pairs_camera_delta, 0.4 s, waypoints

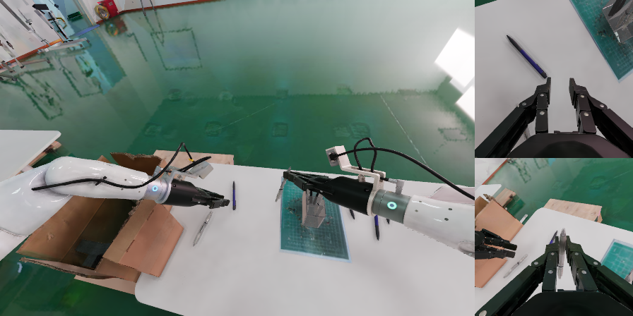R 163 54 582, -58 -17 80, 81 -9 57, 10. L -49 151 643, 62 29 73, 67 29 -68, 28. Camera 707, -12 -65 -75

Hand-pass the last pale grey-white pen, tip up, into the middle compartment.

R: position x=+32 y=-5 z=-16 rotation rx=+5.6 ry=+5.1 rz=-7.3 grip=-10 | L: position x=-38 y=+25 z=+19 rotation rx=-6.2 ry=-10.0 rz=+2.3 grip=+1
